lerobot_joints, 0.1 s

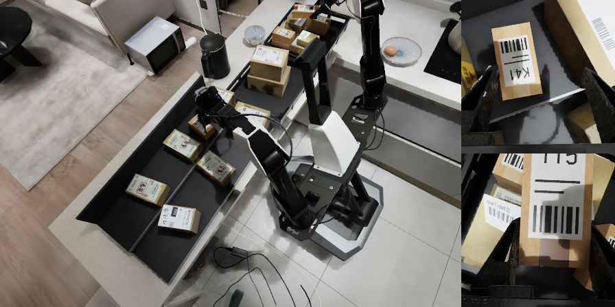R joints -48 97 -98 47 54 -53, 396 -489 185, 62 22 -75, 40 -92 6, 50. L joints -17 87 -84 18 7 8, 460 244 176, 68 -16 -71, -28 -96 -5, 71. Camera -2 564 929, 33 -28 -90, -79 -60 -11
{"right_j1.pos": -48.1, "right_j2.pos": 96.7, "right_j3.pos": -97.7, "right_j4.pos": 46.6, "right_j5.pos": 54.0, "right_j6.pos": -52.5, "right_grip.pos": 50, "left_j1.pos": -16.6, "left_j2.pos": 86.8, "left_j3.pos": -83.9, "left_j4.pos": 18.5, "left_j5.pos": 7.1, "left_j6.pos": 8.3, "left_grip.pos": 71}

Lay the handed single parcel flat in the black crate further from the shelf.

{"right_j1.pos": -56.6, "right_j2.pos": 103.5, "right_j3.pos": -99.4, "right_j4.pos": 42.9, "right_j5.pos": 55.8, "right_j6.pos": -47.5, "right_grip.pos": 8, "left_j1.pos": -14.0, "left_j2.pos": 89.1, "left_j3.pos": -82.2, "left_j4.pos": 15.9, "left_j5.pos": 8.8, "left_j6.pos": 2.3, "left_grip.pos": 71}
